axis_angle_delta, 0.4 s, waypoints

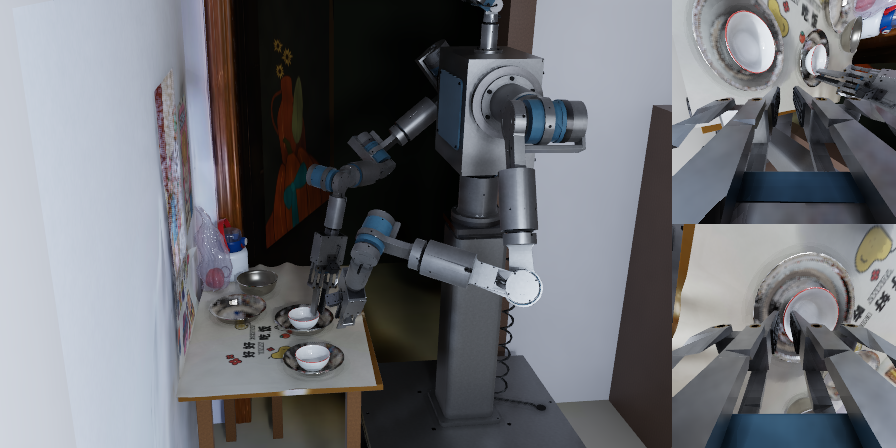R 428 -3 44, 19 10 -98, 89 41 21, 14. L 390 223 125, 6 -66 -75, 7 -74 66, 18. Camera 569 1776 941, -10 -93 -34, -99 11 0

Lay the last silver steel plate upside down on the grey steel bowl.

right position: 0.7 -3.3 4.7; rotation: 0.32 -0.92 -0.22 13.1; gripper: 2.4
left position: 0.0 0.0 0.0; gripper: 1.9
